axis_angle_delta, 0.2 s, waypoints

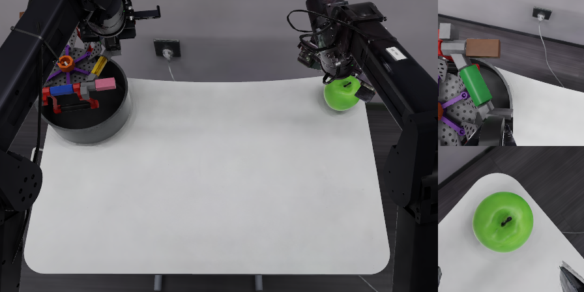R 499 -271 134, 26 -34 -90, -65 -75 9, 87. L 523 170 245, 47 16 -87, 20 -98 -8, 12. Camera 19 -13 841, 42 -2 -91, 0 -100 2

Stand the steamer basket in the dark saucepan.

right position: 0.0 -0.8 -0.9; rotation: 0.62 0.45 -0.64 6.1; gripper: 8.8
left position: 0.0 0.0 0.0; rotation: -0.50 0.81 -0.31 0.1; gripper: 0.0
